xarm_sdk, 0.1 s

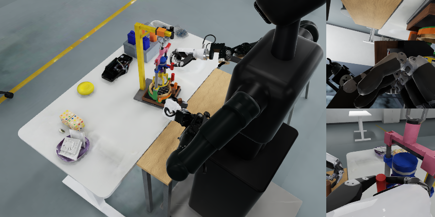R 445 -6 254, 24 95 -21, 97 -24 0, 15, tips -15 126 190, -16 169 200, -26 128 150, -48 134 143, -69 139 137. L 317 87 164, 19 -95 -24, 95 24 -20, 19, tips 57 136 191, 60 178 200, 60 135 146, 80 139 136, 101 145 128. Camera -145 775 1143, 40 -48 -78, -77 -64 0
right.set_servo_cartesian([444.7, -6.0, 253.8, -179.2, -77.8, 75.2])
right.set_gripper_position(130)
right.move_thumb(-14.8, 125.8, 190.3)
right.move_index(-16.4, 168.9, 199.6)
right.move_middle(-26.3, 127.5, 149.7)
right.move_ring(-47.7, 133.9, 143.5)
right.move_little(-68.8, 139.3, 137.3)
left.set_servo_cartesian([317.4, 87.1, 164.0, -140.3, 71.6, 142.3])
left.set_gripper_position(167)
left.move_thumb(57.3, 135.6, 190.6)
left.move_index(60.1, 177.7, 200.4)
left.move_middle(59.8, 135.4, 146.1)
left.move_ring(79.7, 139.3, 136.2)
left.move_little(100.6, 144.6, 128.3)

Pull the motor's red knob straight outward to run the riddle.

right.set_servo_cartesian([439.6, -7.7, 252.8, -178.7, -77.7, 74.7])
right.set_gripper_position(0)
right.move_thumb(-14.8, 125.7, 190.4)
left.set_servo_cartesian([317.4, 86.9, 164.2, -140.6, 71.6, 142.0])
left.set_gripper_position(0)
left.move_thumb(57.3, 135.5, 190.7)
left.move_index(60.1, 177.1, 200.3)
